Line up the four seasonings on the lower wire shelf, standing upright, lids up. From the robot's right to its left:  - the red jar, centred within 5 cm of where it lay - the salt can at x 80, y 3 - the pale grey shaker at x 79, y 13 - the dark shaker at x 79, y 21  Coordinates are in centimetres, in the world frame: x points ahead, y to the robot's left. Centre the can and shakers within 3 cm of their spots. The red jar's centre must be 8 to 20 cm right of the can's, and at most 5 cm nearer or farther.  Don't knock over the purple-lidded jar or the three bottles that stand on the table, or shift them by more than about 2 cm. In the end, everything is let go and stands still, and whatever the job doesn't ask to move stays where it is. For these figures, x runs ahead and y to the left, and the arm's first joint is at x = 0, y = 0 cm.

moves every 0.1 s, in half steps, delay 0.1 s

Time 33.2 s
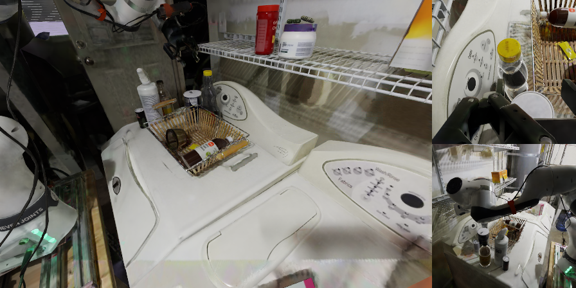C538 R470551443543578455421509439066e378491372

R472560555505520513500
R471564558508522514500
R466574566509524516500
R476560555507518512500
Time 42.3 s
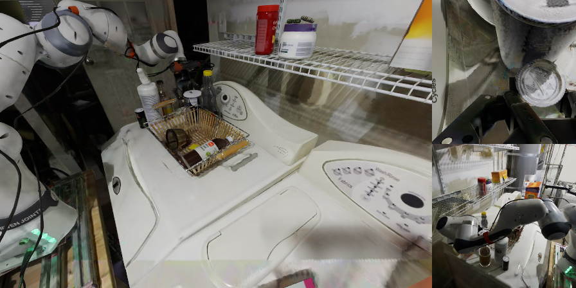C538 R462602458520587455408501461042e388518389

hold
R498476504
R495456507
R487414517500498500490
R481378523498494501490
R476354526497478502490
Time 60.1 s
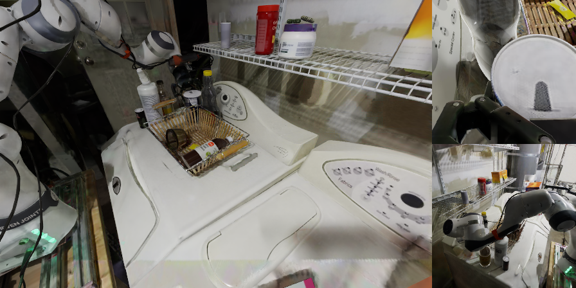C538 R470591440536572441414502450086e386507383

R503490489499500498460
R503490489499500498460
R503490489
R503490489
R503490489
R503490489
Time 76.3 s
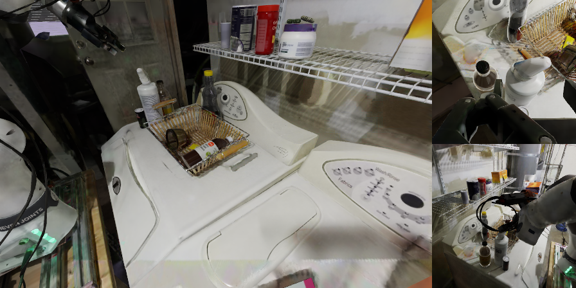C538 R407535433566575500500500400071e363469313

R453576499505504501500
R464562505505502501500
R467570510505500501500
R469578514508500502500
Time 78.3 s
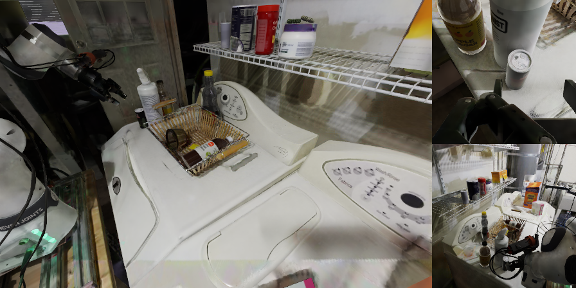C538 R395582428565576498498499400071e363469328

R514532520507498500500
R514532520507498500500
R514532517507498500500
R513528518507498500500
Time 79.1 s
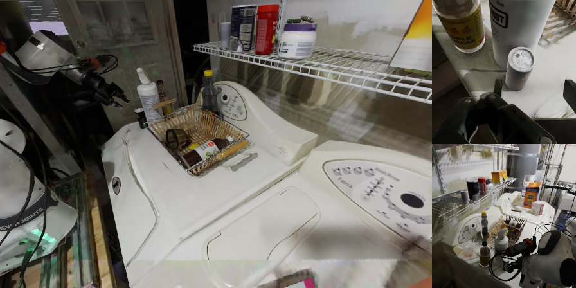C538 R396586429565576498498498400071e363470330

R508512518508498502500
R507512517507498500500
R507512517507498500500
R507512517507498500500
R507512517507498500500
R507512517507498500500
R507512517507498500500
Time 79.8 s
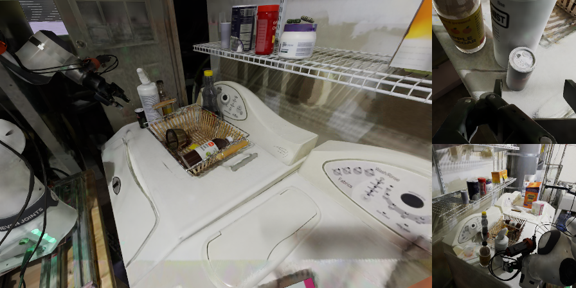C538 R397586429565576498498499400071e363470331

R505512513
R505510509
R501506506
hold
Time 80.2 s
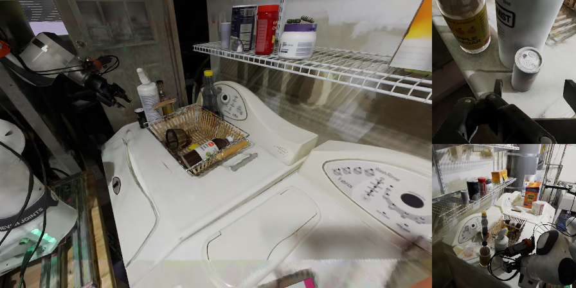C538 R397587431565576500499502400071e364470331

hold
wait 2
R514514501
R531532501
R541546499
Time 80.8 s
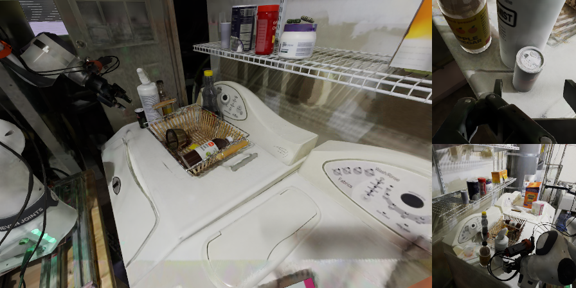C538 R399588431565576501499502400071e364470333

R545552497
R534544499
R525536499
R519528501
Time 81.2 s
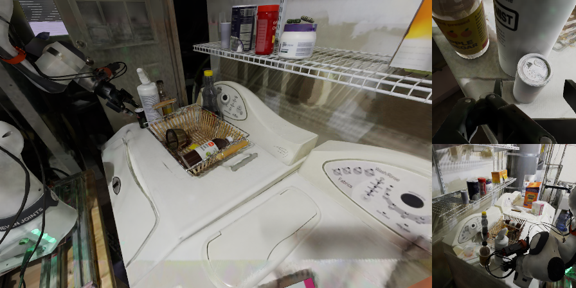C538 R405595431565576501499502400071e366471337

R514520501
R514518501
R513516502
R513514502
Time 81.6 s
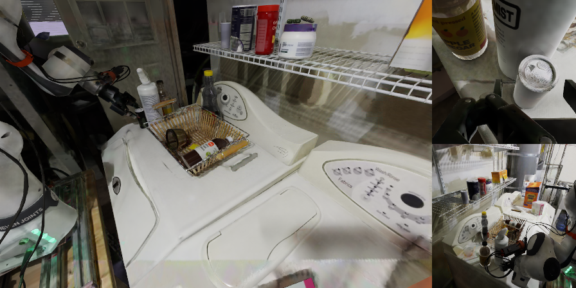C538 R407598431565576501499502400071e367472339

R513516502
R513516502
R510512501
R508508502
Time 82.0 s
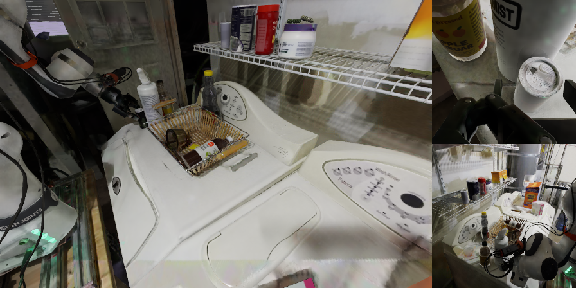C538 R409600431565576501499502400071e367472340

R504502502
R502500503
R502498503
R502498503500502500460
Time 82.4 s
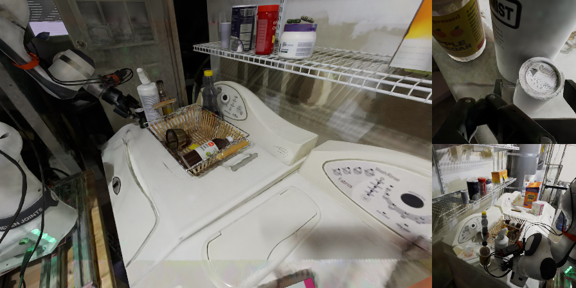C538 R409601430565576501499502400070e368472341

R502498503500502500460
R502498503500502500460
R502498503500500500460
R502498503500500500460
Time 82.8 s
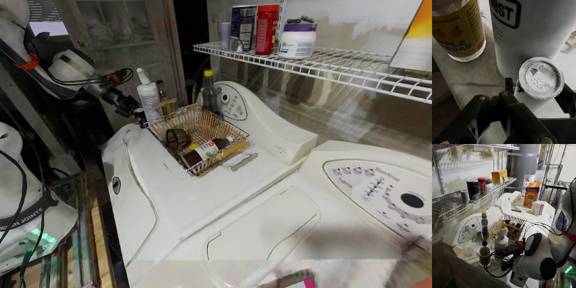C538 R409601430565576501499502400041e368472341

R502498503500500500460
R502498503500500500461
R502498503500500500461
hold
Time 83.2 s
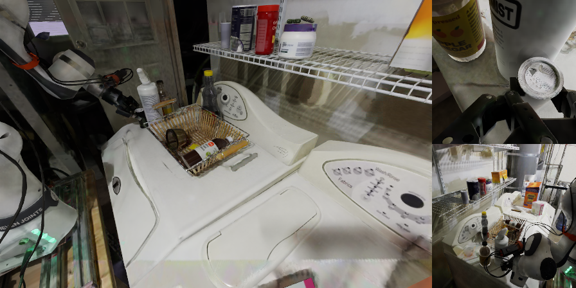C538 R409601431565576501499502400040e368472341

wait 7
R486480520
R472460539
R458426568
R451402586
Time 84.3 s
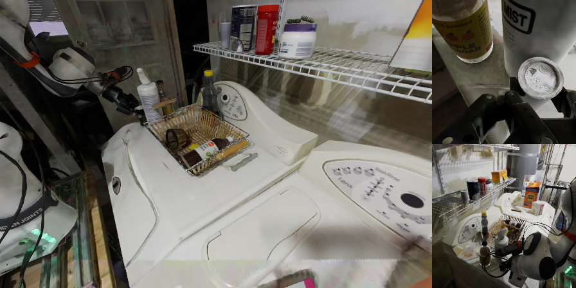C538 R407595438564577503500504400040e367472341

R462382594
R473374594
R497374587495502499490
R513374583493502500490
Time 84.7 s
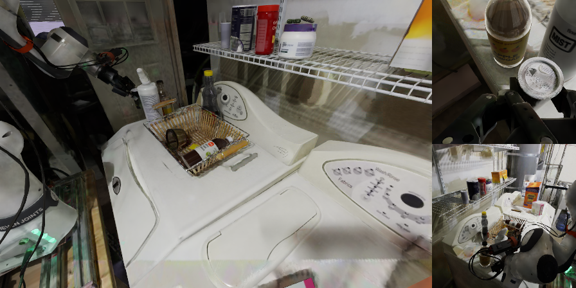C538 R405576453565576504501505400040e366473342

R533376573493502500490
R546378568492502502490
R565380560492502502490
R578384554492502502490
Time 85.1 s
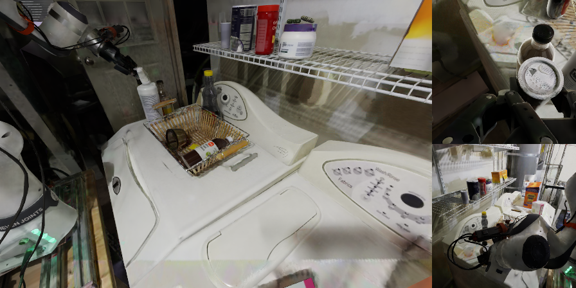C538 R413556463566575505502505400040e368473344

R589388546492502502490
R593394541493502504490
R598400533493500504490
R603404530493500504490
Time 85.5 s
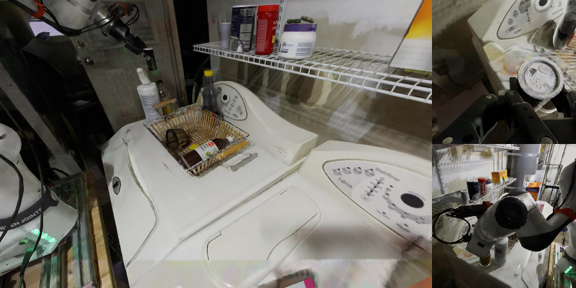C538 R428541469566575505502505400040e370474347

R607410526493500504490
R611414524494500506490
R599430519494500506490
R587444514494500506490
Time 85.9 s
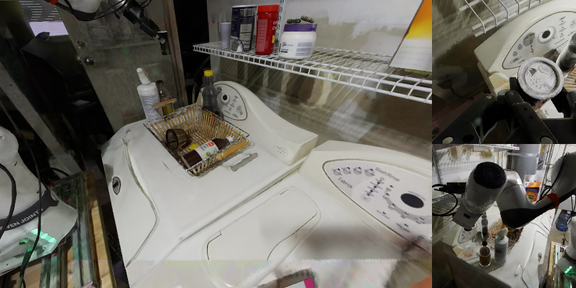C538 R447527472566575505503504400040e375476351

R574456512494500506490
R548470511494500506490
R547472510497500506490
R553474508497500506490
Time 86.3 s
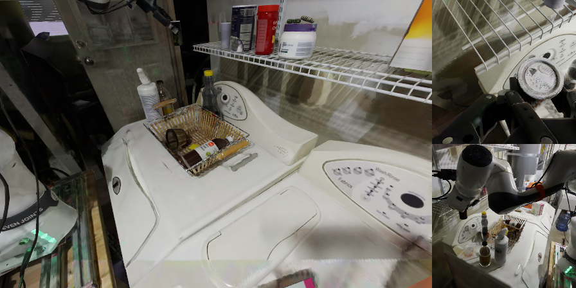C538 R459520473567574505504503400040e379479354

R564470507497500506490
R552476507497500506490
R557480506497498506490
R561484509497498506490
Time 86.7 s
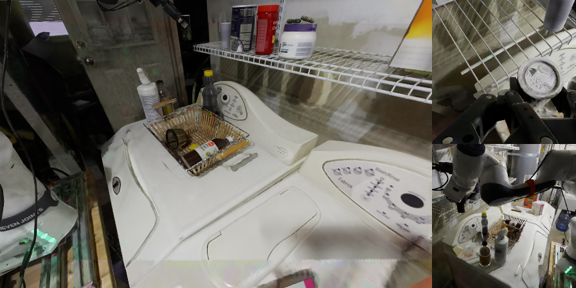C538 R471516473567574505504503400040e382481357

R570484508497498506490
R556486509499498505490
R562496511499498505490
R564504511499496505490
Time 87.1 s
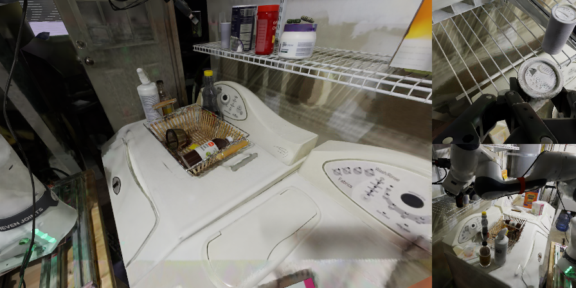C538 R482514472567574504504502400040e387485361

R570510513500496507490
R559510514501496506490
R550518519503496505490
R535526521502496503490
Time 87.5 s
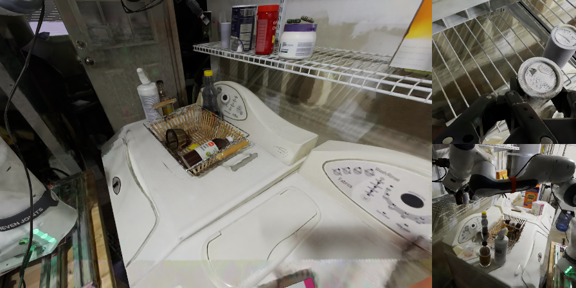C538 R495516471566575503504501400040e392489364

R526530522502496503490
R519528521502496503490
R510520517502496503490
R500516516503496505490
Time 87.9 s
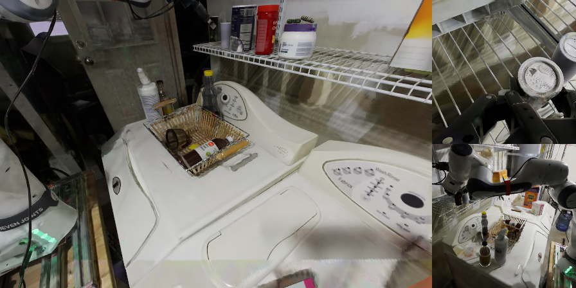C538 R499520471566575503504501400040e395492366

R493516516503496505490
R489512513503496505490
R487514514502496503490
R488516511
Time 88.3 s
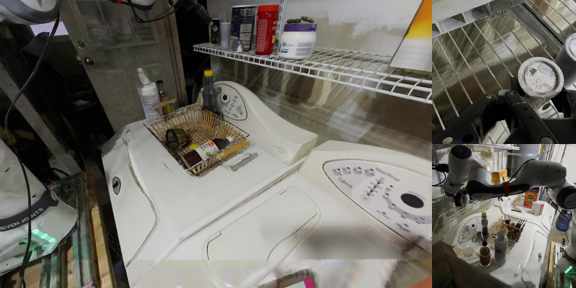C538 R500521472566575504504501400040e395493366

R487520510
R486524508
R485520506
R484514505
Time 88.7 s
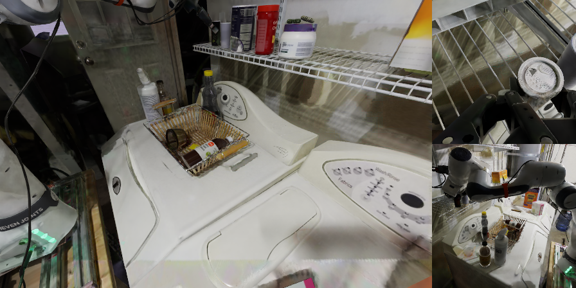C538 R500524473566575504505501400040e395493367

R484508505
R483506503
R483506503
R483506503
R483506503
R483506503
R485506502
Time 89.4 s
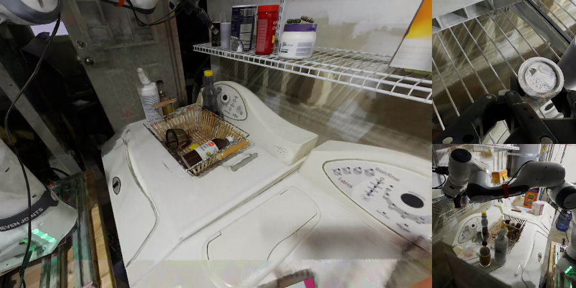C538 R500524473566575505506501400040e395493366

R484506500
R486506499
R486506499
R486506499
R488498500
R489492502
